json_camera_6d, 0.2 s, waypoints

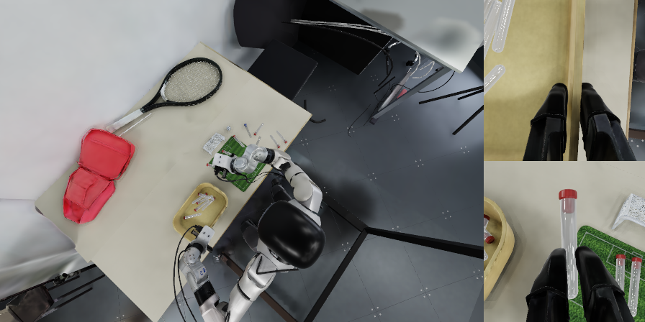R -102 26 783, -71 6 70, 18 -95 26, 10. L -141 299 781, 24 -29 93, 83 55 -4, 5. Camera 880, 0 -24 -97
{"right": {"position": [-0.102, 0.026, 0.783], "rotation": [-0.680, -0.312, -0.663, 0.179, -0.948, 0.263], "gripper": 0.010}, "left": {"position": [-0.141, 0.299, 0.781], "rotation": [0.499, -0.783, -0.373, 0.834, 0.551, -0.041], "gripper": 0.005}}

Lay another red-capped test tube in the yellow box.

{"right": {"position": [-0.143, 0.086, 0.773], "rotation": [-0.743, -0.083, -0.664, -0.124, -0.958, 0.258], "gripper": 0.000}, "left": {"position": [-0.141, 0.299, 0.781], "rotation": [0.498, -0.783, -0.373, 0.834, 0.550, -0.041], "gripper": 0.000}}
